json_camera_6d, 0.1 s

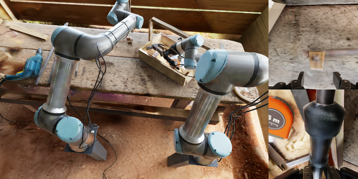R 215 -262 1141, -48 5 88, -81 36 -46, 25. L -50 -470 1240, 8 32 94, -99 -5 10, 62. Camera 963, 2 -50 -86
{"right": {"position": [0.215, -0.262, 1.141], "rotation": [0.342, 0.931, 0.130, -0.809, 0.362, -0.462], "gripper": 0.025}, "left": {"position": [-0.050, -0.470, 1.240], "rotation": [-0.077, 0.947, -0.313, -0.994, -0.047, 0.102], "gripper": 0.062}}

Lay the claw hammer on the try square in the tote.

{"right": {"position": [0.222, -0.260, 1.161], "rotation": [0.335, 0.932, 0.142, -0.807, 0.361, -0.468], "gripper": 0.000}, "left": {"position": [-0.050, -0.470, 1.240], "rotation": [-0.077, 0.947, -0.313, -0.994, -0.047, 0.102], "gripper": 0.062}}
